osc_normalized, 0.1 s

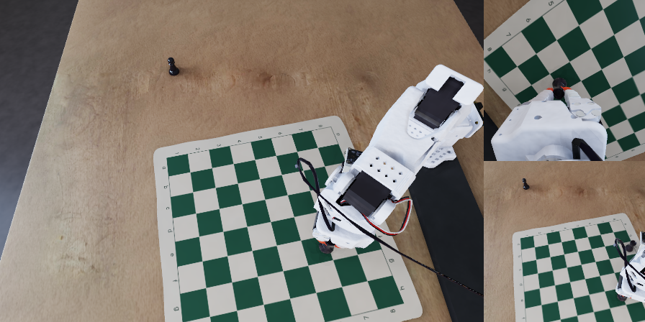R 183 171 49, -1 0 -100, 92 -39 -1, 12. Camera 293 285 493, 0 -48 -88, -100 5 -3

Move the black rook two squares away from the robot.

[0.028, 0.011, -0.024, 0.000, 0.000, 0.000, 0.90]
